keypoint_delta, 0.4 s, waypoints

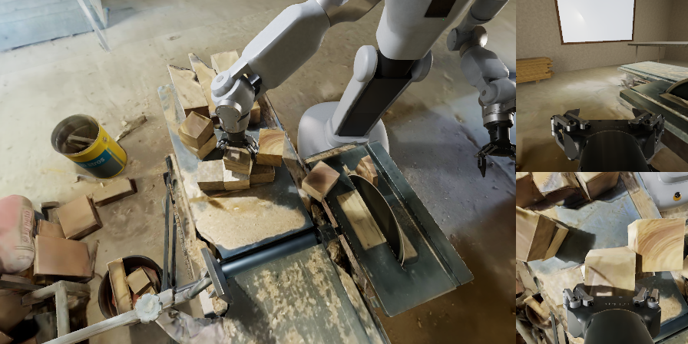R -61 777 446, 0 100 0, 99 0 -17, 83. L 774 804 381, -13 27 -95, -99 3 14, 102. Camera 918, 0 89 45, 100 0 0

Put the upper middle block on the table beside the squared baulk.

R480451553526501447490497533
